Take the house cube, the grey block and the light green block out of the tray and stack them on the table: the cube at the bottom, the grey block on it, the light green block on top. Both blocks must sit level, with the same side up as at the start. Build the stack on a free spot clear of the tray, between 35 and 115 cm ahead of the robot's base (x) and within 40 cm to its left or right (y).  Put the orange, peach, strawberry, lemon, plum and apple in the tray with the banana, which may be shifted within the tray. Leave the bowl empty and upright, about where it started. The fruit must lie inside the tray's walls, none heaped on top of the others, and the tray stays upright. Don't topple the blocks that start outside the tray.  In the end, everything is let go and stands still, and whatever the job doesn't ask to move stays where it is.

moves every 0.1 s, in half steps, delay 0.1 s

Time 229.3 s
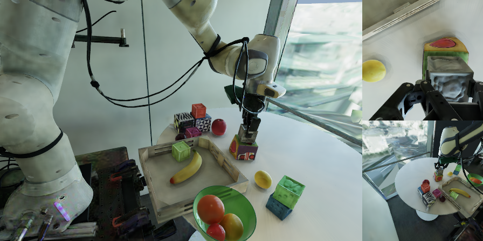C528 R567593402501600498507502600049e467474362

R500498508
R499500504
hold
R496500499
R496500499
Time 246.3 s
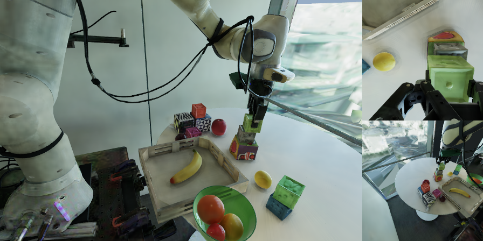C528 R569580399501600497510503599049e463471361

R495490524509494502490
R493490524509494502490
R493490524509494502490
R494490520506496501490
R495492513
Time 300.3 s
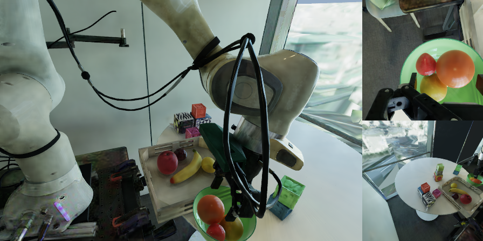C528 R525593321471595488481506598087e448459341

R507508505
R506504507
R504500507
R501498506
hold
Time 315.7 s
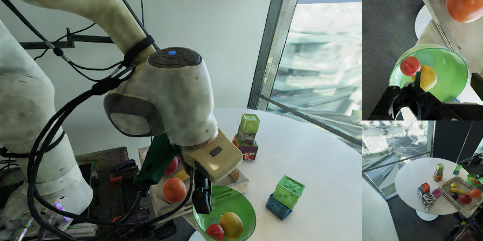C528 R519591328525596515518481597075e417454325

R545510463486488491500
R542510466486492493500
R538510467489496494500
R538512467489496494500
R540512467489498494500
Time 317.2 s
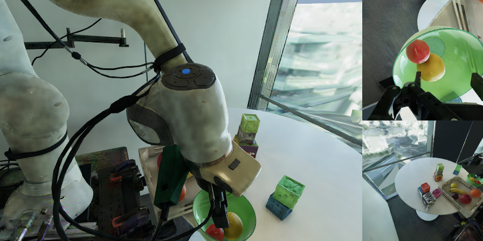C528 R527596323528595513506485599075e430455329

hold
hold
R499498504
R499498504
hold
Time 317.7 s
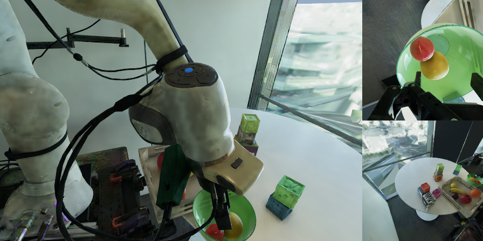C528 R528596322528595511505487599075e431455331

hold
hold
hold
hold
hold
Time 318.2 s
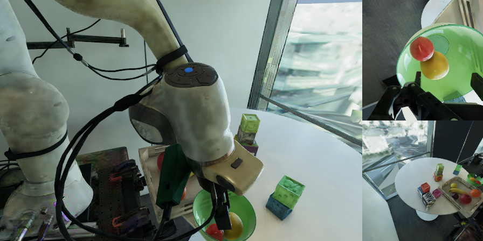C528 R528596322529595511506487599075e431455331

hold
R499500504
R501502504491494498495
R505504503479488498495
R505510503469484499500
R504518499464484502500
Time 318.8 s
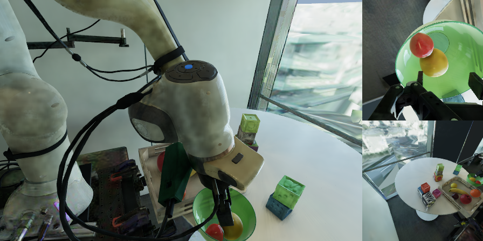C528 R529595322530595507503491600070e431455331

R501526494462486504500
R502532489460486505500
R501534487470492505500
R505534485480496504500
R511536483487498505500
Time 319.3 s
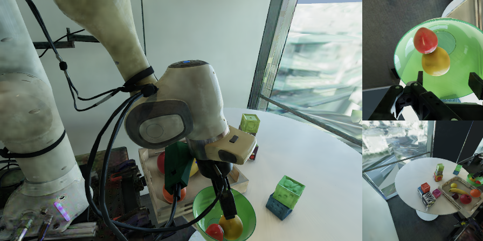C528 R530596324530595492494510599070e433455335

R515538482491498504500
R513536485493498504500
R511538483493498504500
R511540483493496506500
R510540481493496506500
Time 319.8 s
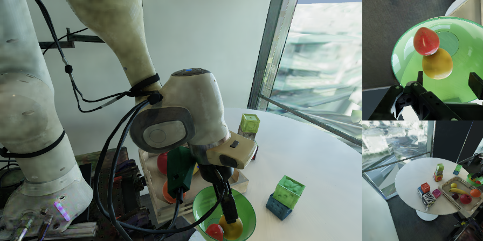C528 R531600323530595490494512599070e439456339

R509536484493496506500
R509538484493496504500
R507540486495496503500
R507542486495496505500
R507540484495496505500
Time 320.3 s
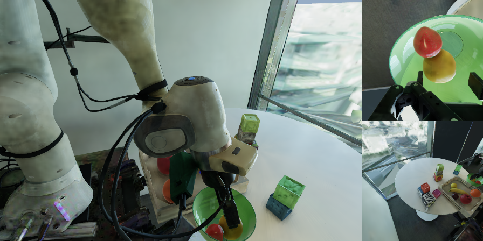C528 R533603323531595490494513599070e444458341

R507540484495498505500
R507542486495498505500
R508542488495496505500
R506540489495496505500
R504540489495496505500
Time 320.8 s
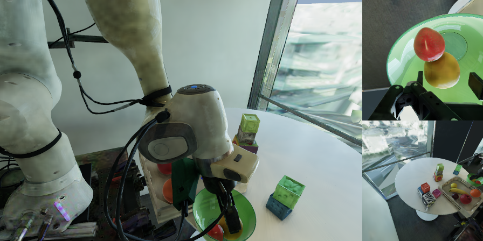C528 R534607322530595489494513599070e449460342

R502540489495496505500
R502538489497496505500
R502536489497496505500
R500534490497498505500
R500530490497496505500
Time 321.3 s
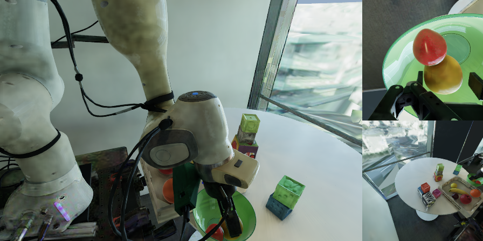C528 R534610321530595489494513599070e453461341

R499528494497496505500
R499524494497496505500
R498522492495496505500
R498522492495496505460
R498522492495496505460
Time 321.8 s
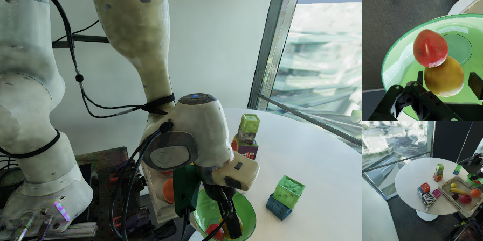C528 R535611321530595489494513599070e454462341

R499520494497498505460
R496518501497498505460
R496518501499498504460
R496518501499498504460
R496518501499498504460
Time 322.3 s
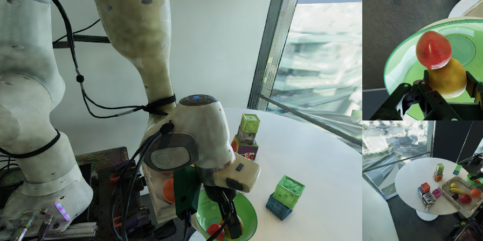C528 R535612320530595489493514599053e454462342

R496518501
R496518501
R496518501
R496518501
R496518501
R496518501
R496518501
R496518501
R496518501
R496518501
R496518501
R496518501
R489504507
R484492512
R479460523
R470428533499502504490
R460396558508516510490
R449376583518528516490e316446389
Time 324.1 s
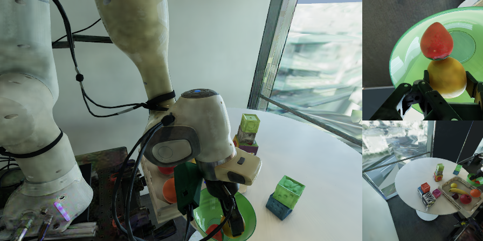C528 R535607320530594485492518598053e450461343

R432378609527540521490e310456354
R440408589526534517490e351474363
R439418593526536515490
R440446589520534516490
R440466597516536519490
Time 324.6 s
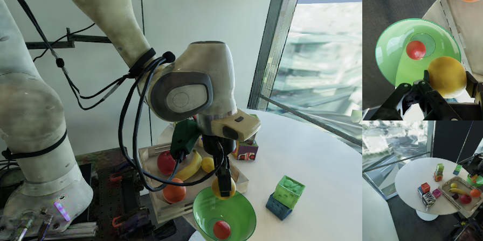C528 R529590335519598491510507599053e428454331

R446478598514532517490
R449508591513534520490
R453530584513534520490
R462534560508528517490
R470558539503524516490
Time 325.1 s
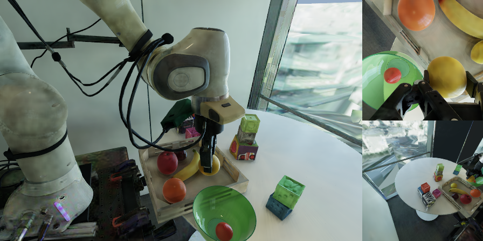C528 R522588352509600499529499596053e425454328

R477572524502522516490
R483578516501520514490
R491576504498512509490
R497568497495506505490
R500558492494502501490
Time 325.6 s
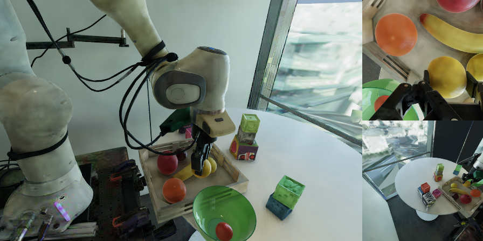C528 R518599358501600502541498591053e433455339

R502546491
R502538491
R501530496
R500526498
R500520500
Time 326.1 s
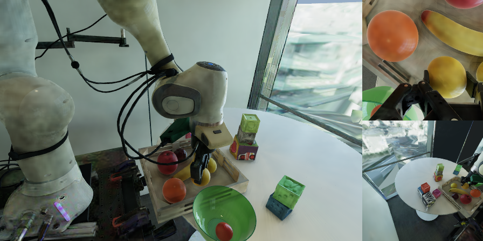C528 R518606357501600501542499591053e438456349

R502518498
R502514498
R503512495
R503510495
R503508495
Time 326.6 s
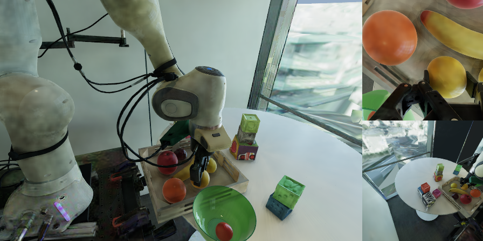C528 R518609357501600500541500591053e441458354

R501508496
R502506498
R502504498
R502502498500500502518
R502502498500500502518
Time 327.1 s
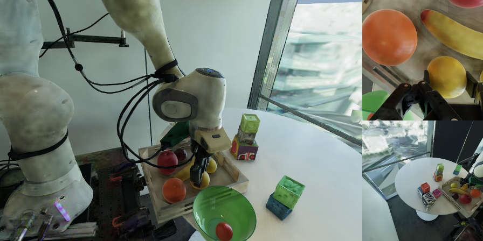C528 R518610357501600500541500591053e441458355

R501502496500500502518
R499502496500500502513
hold
hold
hold
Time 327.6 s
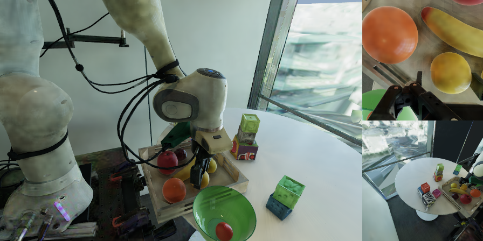C528 R518610357501600500541500591072e442458355

hold
hold
hold
hold
hold
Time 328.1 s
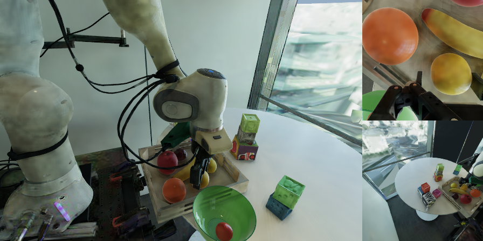C528 R518611357500600500541500591072e442458355

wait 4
R497486503
R493472506
R492446510498494500500
R489424515500490500500
R488416519500478502500
R488416519503468503500
